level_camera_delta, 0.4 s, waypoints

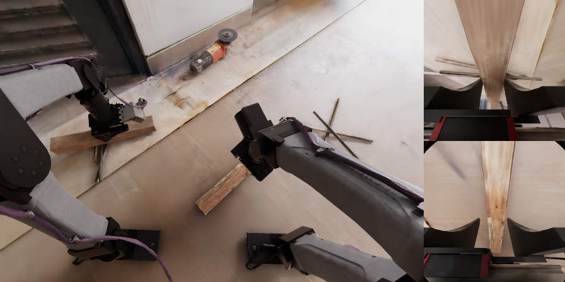R 121 525 166, 15 96 25, 67 9 -74, 70. L -360 521 274, -9 100 -3, 35 0 -94, 50. Camera 578, 1 90 43, 100 -1 0

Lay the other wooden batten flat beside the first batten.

R559420549493460495487 L568417522514491499457
